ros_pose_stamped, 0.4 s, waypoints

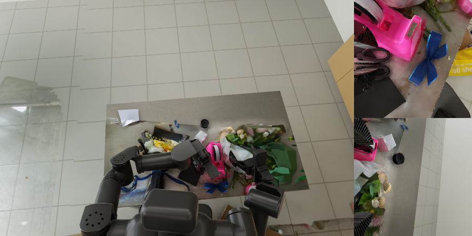R 379 -330 200, 79 23 -57, 28 -96 0, 105. L 317 -163 72, -9 -20 -98, -51 85 -12, 36. Camera 51 -19 1324, 40 0 -92, 1 -100 0
right_pose: {position: {x: 0.3787, y: -0.3301, z: 0.2005}, orientation: {x: -0.877, y: -0.124, z: -0.461, w: 0.063}}
right_gripper: {position: 0.1052}
left_pose: {position: {x: 0.3166, y: -0.1632, z: 0.0720}, orientation: {x: 0.262, y: -0.959, z: 0.083, w: 0.068}}
left_gripper: {position: 0.0356}

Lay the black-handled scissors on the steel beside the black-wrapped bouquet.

left_pose: {position: {x: 0.3144, y: -0.1598, z: 0.0276}, orientation: {x: 0.264, y: -0.958, z: 0.079, w: 0.078}}
left_gripper: {position: 0.0343}
